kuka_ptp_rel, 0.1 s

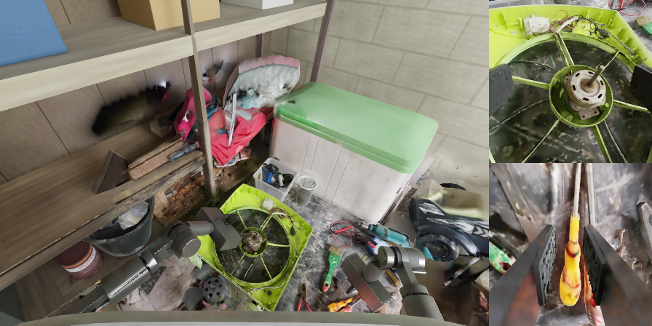R joints 110 -78 -89 -67 10 87 61, 378 -417 56, 0 -2 -100, -92 -39 0, 20. L joints -102 -96 135 -77 -13 40 12, 576 9 213, 46 -62 -64, -80 -60 0, 94. Torso joints 200. Base. Camera 58 2 1023, 74 0 -67, 0 -100 1

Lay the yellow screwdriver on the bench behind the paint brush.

R: PTP_REL {A1 0.00, A2 0.00, A3 0.00, A4 0.27, A5 0.02, A6 -0.22, A7 0.00}
R: GRIP(19.9)
